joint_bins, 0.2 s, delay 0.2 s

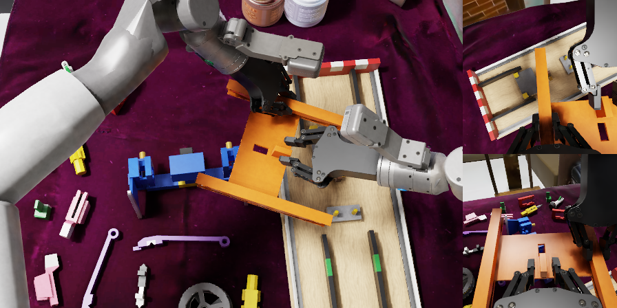R joints 19 44 -22 -103 29 25 56, 422 -58 248, 22 90 -38, 97 -23 2, 24. L joints -93 14 102 -54 -51 15 -69, 505 -54 238, -14 -60 -79, -97 23 -1, 17. Camera 126 13 1113, 32 2 -95, 6 -100 0

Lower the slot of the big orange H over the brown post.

130 125 125 129 126 128 127 81 128 128 128 128 128 128 128 0
